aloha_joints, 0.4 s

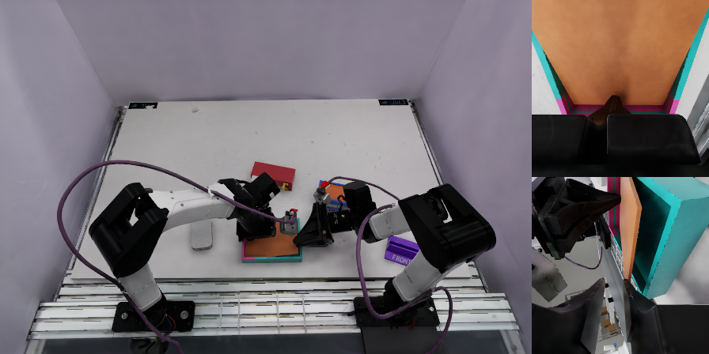R joints 20 92 21 28 -63 48, 174 -69 69, 1 95 -32, 2 -32 -95, 22. L joints -50 100 60 -39 10 40, 201 58 30, 1 -26 -97, -100 1 -1, 0. Camera -172 7 881, 56 1 -83, -2 -100 -2
[-0.864, 1.737, 1.054, -0.679, 0.166, 0.693, 0.00, 0.341, 1.614, 0.362, 0.484, -1.097, 0.840, 0.26]

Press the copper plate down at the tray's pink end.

[-0.865, 1.757, 1.058, -0.679, 0.168, 0.691, 0.00, 0.395, 1.679, 0.344, 0.599, -1.049, 0.908, 0.26]
